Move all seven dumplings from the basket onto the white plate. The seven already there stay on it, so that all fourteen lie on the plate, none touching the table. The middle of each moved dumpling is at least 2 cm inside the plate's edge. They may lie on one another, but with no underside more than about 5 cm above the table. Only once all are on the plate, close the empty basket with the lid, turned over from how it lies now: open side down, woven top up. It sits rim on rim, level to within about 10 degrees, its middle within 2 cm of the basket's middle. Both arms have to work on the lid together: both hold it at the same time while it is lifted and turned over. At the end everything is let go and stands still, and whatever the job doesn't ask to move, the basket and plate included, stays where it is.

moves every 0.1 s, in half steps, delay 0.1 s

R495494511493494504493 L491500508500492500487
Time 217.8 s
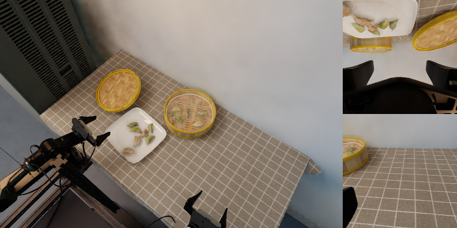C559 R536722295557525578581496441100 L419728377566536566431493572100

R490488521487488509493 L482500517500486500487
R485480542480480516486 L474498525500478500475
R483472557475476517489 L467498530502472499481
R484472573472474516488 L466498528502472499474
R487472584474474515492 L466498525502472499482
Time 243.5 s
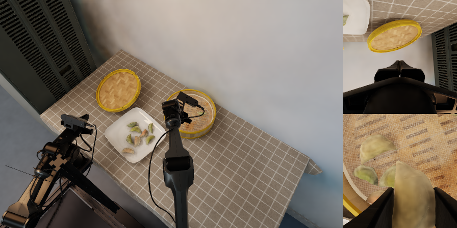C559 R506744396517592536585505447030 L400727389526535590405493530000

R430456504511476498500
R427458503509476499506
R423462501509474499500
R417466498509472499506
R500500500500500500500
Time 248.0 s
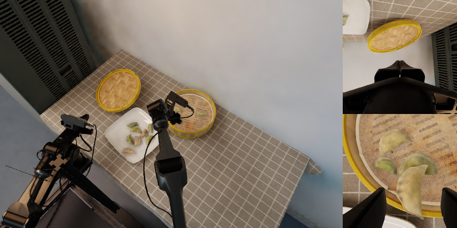C559 R499740395526589538579503439046 L400727389526535590405493530000

R503504498
hold
hold
hold
hold
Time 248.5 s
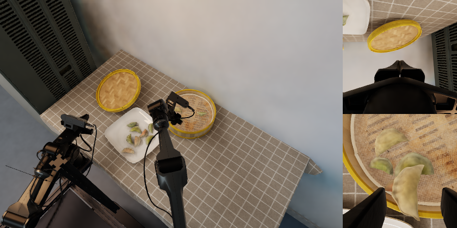C559 R500740395526589537579502438046 L400727389526535590405493530000

hold
R501508512506500506500
R503518522511498512500
R500532522509498513500
R497540514505498511500
R494542506502498506500
R492538503501498504500
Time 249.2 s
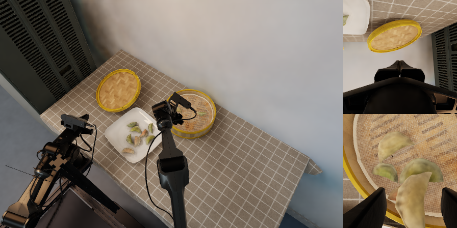C559 R500744398521589541578510438046 L400727389526535590405493530000

R494532502
R497526502501498504500
R497524502
R497524502
R496524501501498504500
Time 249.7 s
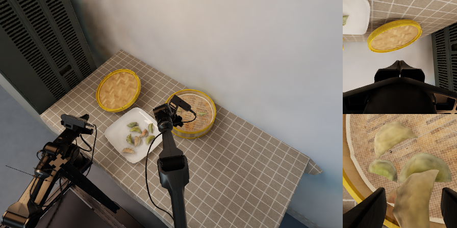C559 R500749398519589541578511439046 L400727389526535590405493530000

R496520501
R497514499
R497510499
R497508499500498500495
R497506499500498500495
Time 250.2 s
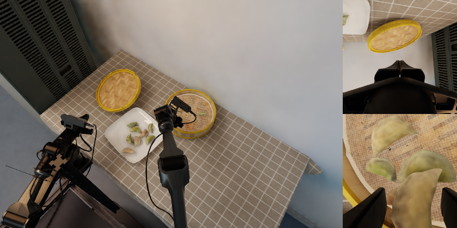C559 R500751398518590541578513439044 L400727389526535590405493530000

R497506499500498500492
R497506499500498500492
R497504499500500500492
R497502499500500500492
R497502499500500500492
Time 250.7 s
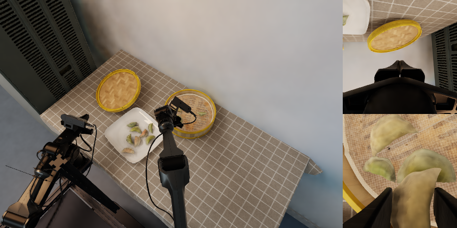C559 R500752398517590541578513439032 L400727389526535590405493530000

R497502499500500500492
R500502500500500500492
R500500500500500500495
R500500500500500500506
hold
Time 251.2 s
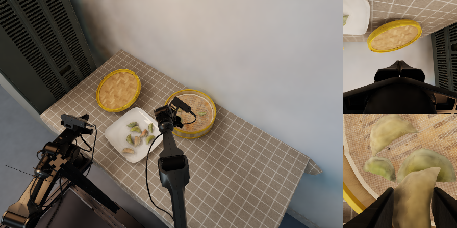C559 R500752398517590541578513439031 L400727389526535590405493530000

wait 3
R497474499504500502500
R497448499508500502500
R465422495511490502500
R435400493514480500500
R413420489509472499500
R405450484502470496500
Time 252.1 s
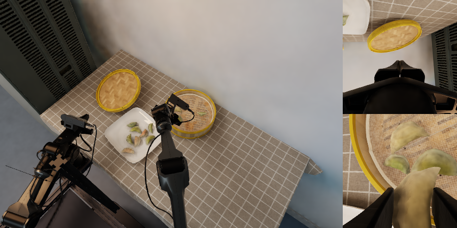C559 R492741398513587548583517446031 L400727389526535590405492530000

R408474482498472494500
R441480487498482497500
R442484489499482496500
R434490489498478497500
R423496487497476495500
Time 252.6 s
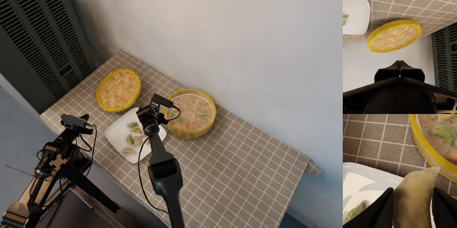C559 R477740395508588548591514460031 L400727389526535590405492530000

R440494490498480497500
R437500489497480495500
R432504488497478495500
R423508487497476495500
R443502490498482497500
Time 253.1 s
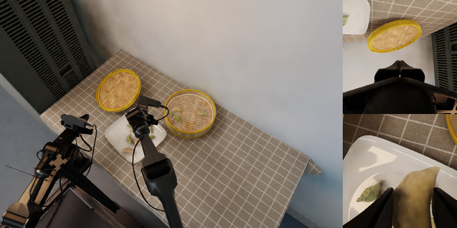C559 R463743392503589546596510474031 L400727389526535590405492530000

R440506490498482497500
R434510489497480495500
R426516487497476495500
R444510489497482495500
R444516489497482495500
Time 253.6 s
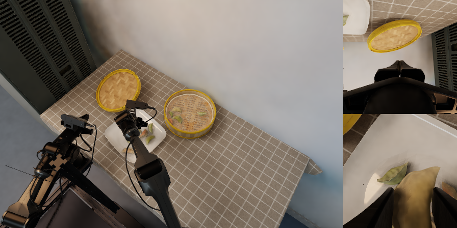C559 R451748390500590544599507486031 L400727389526535590405492530000

R443524490497482495500
R442530489497480495500
R456522491497484495500
R468524492497490495500
R481522496498494497500
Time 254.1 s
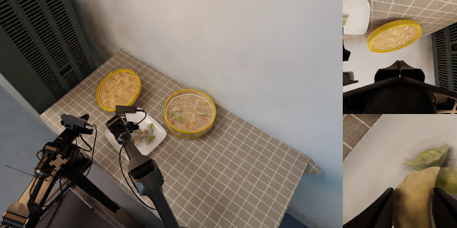C559 R440756388498591541600503497031 L400727389526535590405492530000

R487522499496496498500
R491518501
R492512503499496498500
R494506502
R492504503
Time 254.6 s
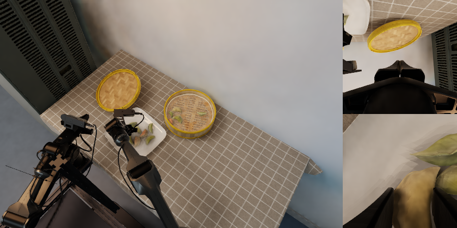C559 R438763387499592538600501499031 L400727389526535590405492530000

R492502503500498500500
R491502504
R489506502499496498500
R491506501
R493506500
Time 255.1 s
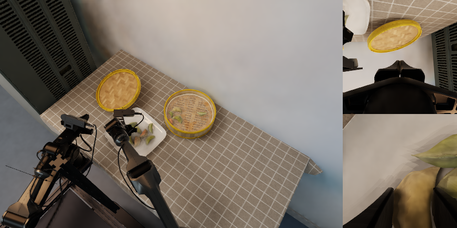C559 R438763387499592538600501499031 L400727389526535590405492530000

R493506497500498500514
R493506497500498500511
R493504497500498500506
hold
hold
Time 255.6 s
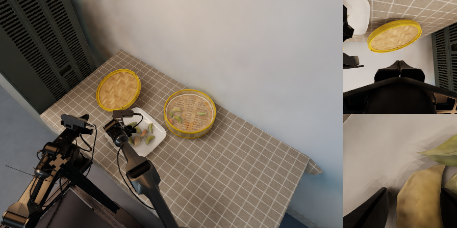C559 R437765387499592538600500501041 L400727389526535590405492530000

R501496502
R501496502
R500496500
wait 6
R502472499501496502500
R502448499504494502500
R517420500504480502500
R534404501504466499500
R559418506502462496500
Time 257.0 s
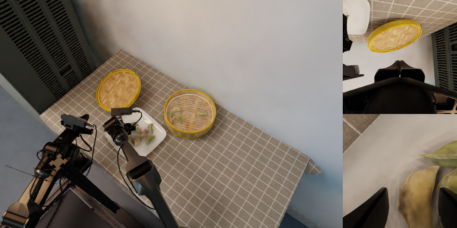C559 R437757386496592539600501508041 L400727389526535590405492530000

R577440511501464494500
R583456512498468494500
R585468512498468494500
R584474511499470496500
R588478508499470496500
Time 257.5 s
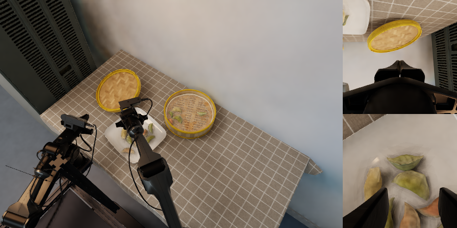C559 R453745389488593535594499535041 L400727389526535590405492530000

R561484505499480496500
R562488506501480497500
R571490505501478497500
R580488504501472497500
R564490505502480499500
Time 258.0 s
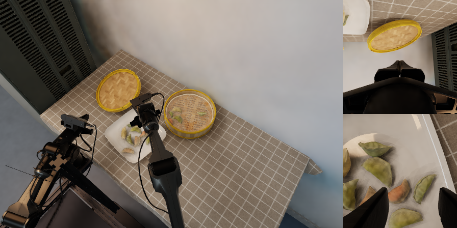C559 R468743391485593532586497550041 L400727389526535590405492530000

R567490506504480499500
R571494505504478499500
R579494507506474498500
R563492508506482498500
R565494507507482500500
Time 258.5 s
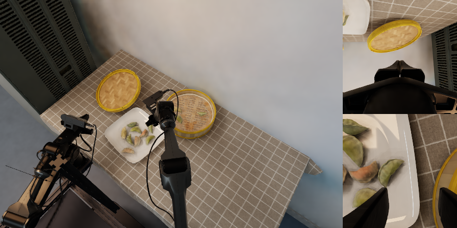C559 R481742393480593532578495562041 L400727389526535590405492530000

R572496507509480499500
R574496506509476499500
R565496507509482499500
R557498505509486499500
R546500503507486500500
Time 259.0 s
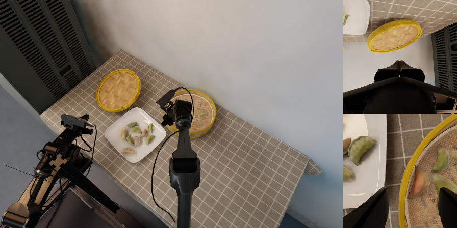C559 R495741395476591534569492572041 L400727389526535590405492530000

R540502502507488500500
R536504503506490501500
R531506503504494499500
R526508502503494501500
R521508503
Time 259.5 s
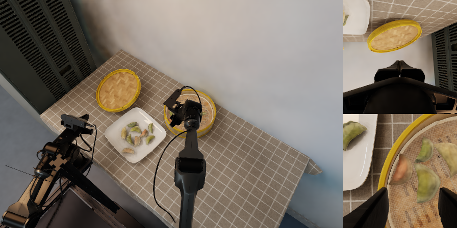C559 R502741395474590535563488577041 L400727389526535590405492530000

R521508503503496501500
R521504503
R521502503503496501500
R516504502
R508504502
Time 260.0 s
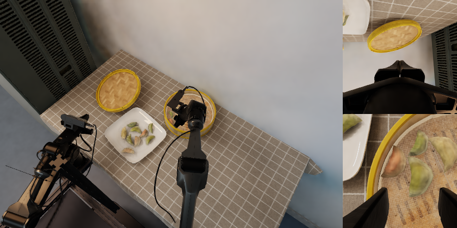C559 R506742396473589536560486579041 L400727389526535590405492530000

R504502502
hold
hold
hold
hold
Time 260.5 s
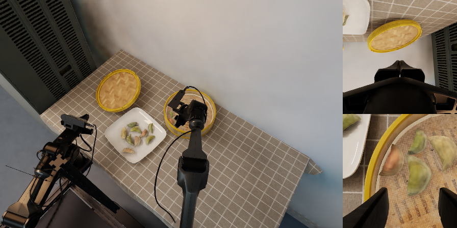C559 R506742396472589536559487579041 L400727389526535590405492530000

hold
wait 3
R500518517503500501505
R499536534504500499505
R500534532
R500538522502500499500
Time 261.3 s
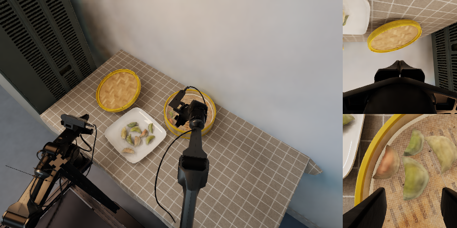C559 R506745398472589536560487579046 L400727389526535590405492530000

R498536516
R497534514500500500500
R496530512
R498524511
R497518509500500500500
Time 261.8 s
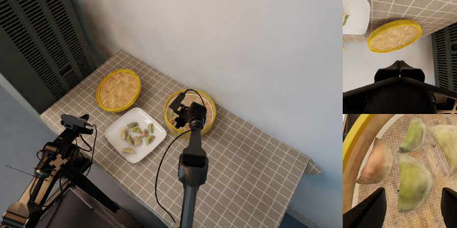C559 R507754400471590534560489579046 L400727389526535590405492530000

R497514509
R497514509
R497516507
R497516507500500500500
R497508507
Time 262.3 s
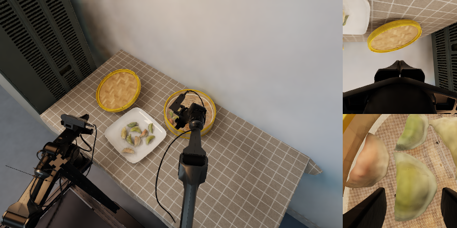C559 R507757401471590534560489579046 L400727389526535590405492530000

R496504505
R497506502500498500495
R496506501500498500495
R497506499500500500492
R497506499499500498492
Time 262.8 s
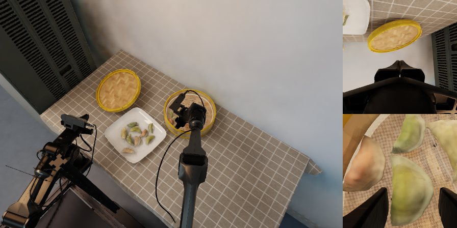C559 R506757402471589534560489579039 L400727389526535590405492530000

R497506499499500498492
R499504498500500500492
R502504499500500500492
R502504499500500500492
R500502500500500500492
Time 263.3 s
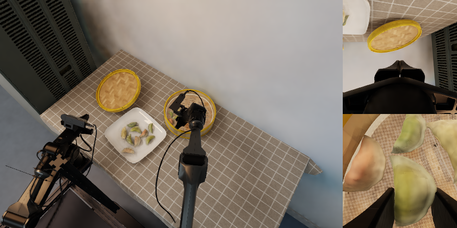C559 R506757402471589534560489579029 L400727389526535590405492530000

R499502498500500500495
R500502500500500500506
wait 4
R503484501502500499500
R504466502506500498500
R505444504511502498500
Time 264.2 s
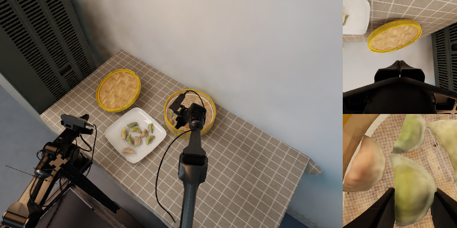C559 R506757402471589534560489579029 L400727389526535590405492530000

R506420506513504498500
R487394492513512498500
R467382476512518499500
R449408460506518501500
R433438454501514504500
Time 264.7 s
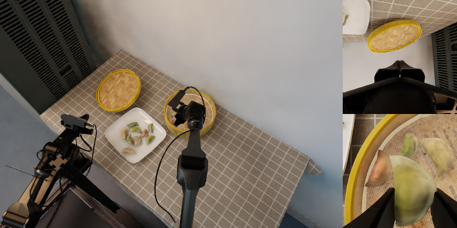C559 R503742398475588541565484574029 L400727389526535590405492530000

R431462448496510505500
R455474465497508502500
R458478466498508501500
R450482461498508501500
R442486453497508502500
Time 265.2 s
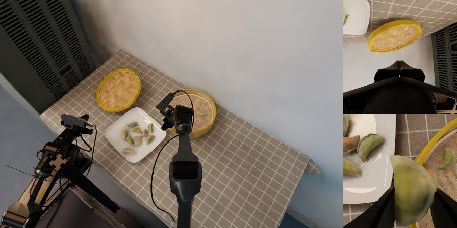C559 R492740390475589538568489572029 L400727389526535590405492530000

R454484468
R453486466498504501500
R448490463497506502500
R442496453496506501500
R456492467
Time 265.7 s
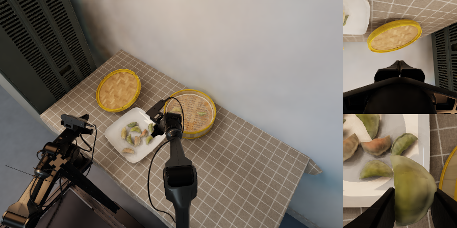C559 R480743379476591533571493570029 L400727389526535590405492530000

R456496467498504501500
R449500464498504501500
R442506457496506501500
R455500470
R458508470498504501500
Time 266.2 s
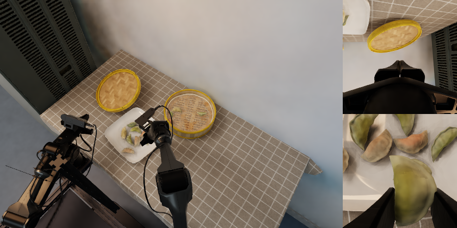C559 R469747370476593528571497570029 L400727389526535590405492530000

R457516469497504499500
R453522466496506501500
R460514474
R474520483496502498500
R486526493496502498500
